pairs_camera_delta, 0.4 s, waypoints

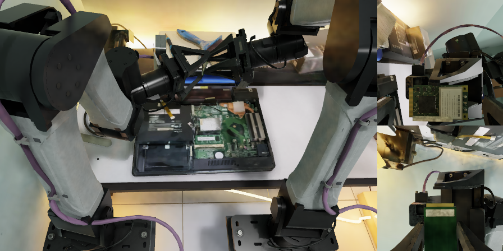R 47 -138 563, -95 16 26, 6 94 -34, 29. L 27 -133 559, 87 -41 28, 13 -35 -93, 76. Camera 563, 1 -54 -84

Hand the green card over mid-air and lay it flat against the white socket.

R: position x=+0 y=+0 z=+0 rotation rx=+0.3 ry=+0.1 rz=-0.5 grip=-5 | L: position x=+0 y=+0 z=+2 rotation rx=-0.6 ry=-0.4 rz=+0.0 grip=-13
